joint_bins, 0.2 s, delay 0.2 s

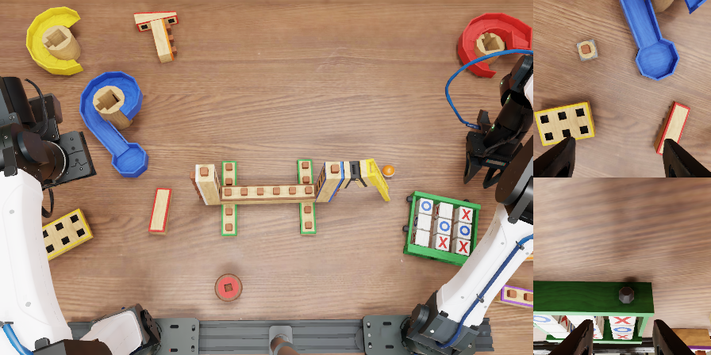R joints -23 133 103 -90 5 -9, 291 -395 62, -49 12 -86, -23 -97 -1, 36. L joints 20 77 74 -68 1 2, 273 345 222, 31 8 -95, 30 -95 1, 53. Camera 26 42 910, 31 -2 -95, -1 -100 2

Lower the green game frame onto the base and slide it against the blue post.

128 127 126 129 128 128 97 128 128 127 129 128 128 146
